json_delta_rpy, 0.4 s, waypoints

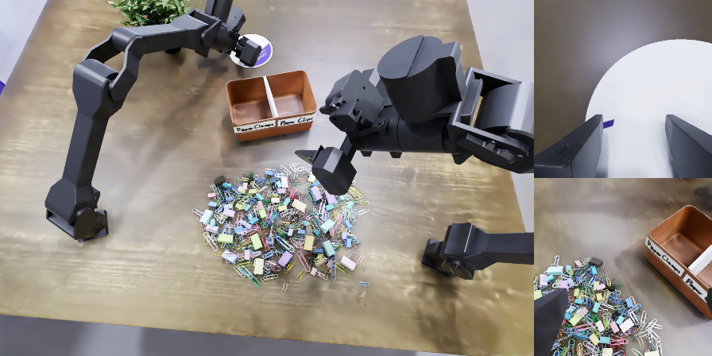R 136 -75 278, 30 70 -65, 92 -40 0, 86. L 578 124 18, 65 -28 -71, -48 -87 -9, 38. Camera -108 -23 678, 37 4 -93, 9 -100 0

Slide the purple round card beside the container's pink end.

{"right": {"position": {"x": 0.0, "y": 0.0, "z": 0.1}}, "left": {"position": {"x": -3.5, "y": -27.8, "z": -1.6}, "rotation": {"roll": -1.1, "pitch": -1.9, "yaw": -4.2}, "grip": 0.45}}
